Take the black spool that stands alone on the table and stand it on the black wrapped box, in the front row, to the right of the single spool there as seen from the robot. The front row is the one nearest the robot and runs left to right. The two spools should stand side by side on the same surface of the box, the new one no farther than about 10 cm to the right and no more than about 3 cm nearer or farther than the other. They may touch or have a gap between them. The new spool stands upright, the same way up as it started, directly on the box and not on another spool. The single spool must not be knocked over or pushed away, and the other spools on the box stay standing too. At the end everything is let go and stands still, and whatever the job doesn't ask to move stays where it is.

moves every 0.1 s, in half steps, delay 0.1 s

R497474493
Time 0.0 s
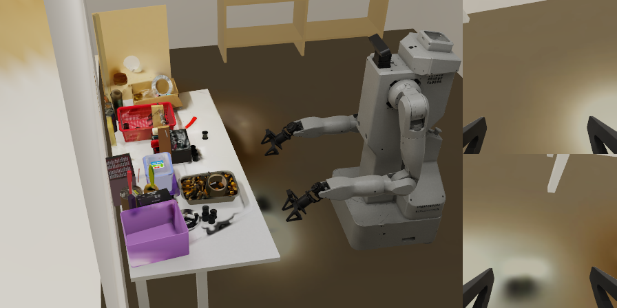C537 R547999929422563496482484597089e696972946 L566999791423562484489511599089e715972819 E500524

R495448489498500500500
R485412480
R479390477496500501500
R475382474496502501494
R476386472495500507494
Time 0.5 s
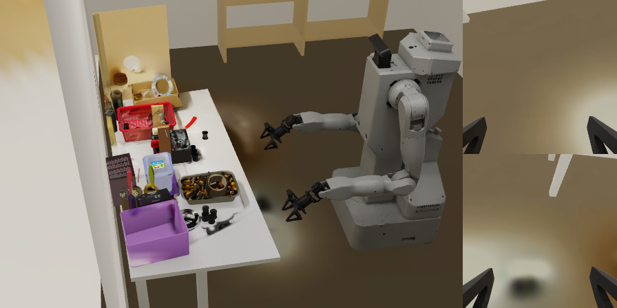C537 R544988926424565495482487597088e692972945 L566999791423562484489511599089e715972819 E500524

R483428481497500508500
R497474495500500498500e454470647
R495462491501502492500e418442718
R487426490503500490500e381418748
R474386496505502491494e345394746
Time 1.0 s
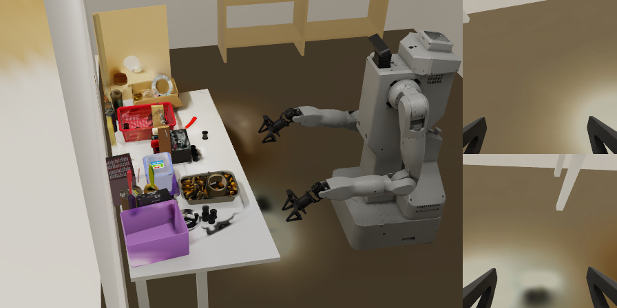C537 R541974919422562490482492598083e684970950 L566999791423562484489511599089e715972819 E500524

R466354487503504490494e322378725
R465334475501502490494e310366697
R462324472502502488500e304358668
R469354487506504489500e333366648
R465346489505504491500e339376606
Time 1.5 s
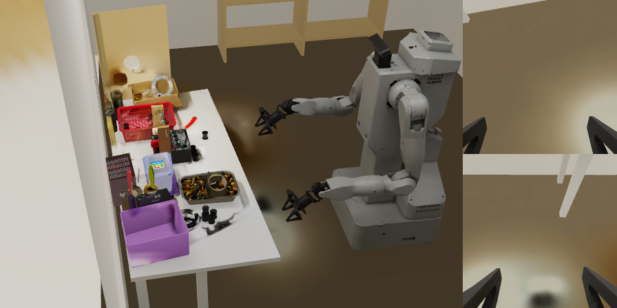C537 R535957914423562489482496598075e665960971 L566999791423562484489511599089e715972819 E500524

R460340484503504490500e351390565
R451334479503504492494e366386533
R461366478503502494494e406400507
R457368474501502496500e418394492 L500496500
R447372472498500502500e428398479 L500490502
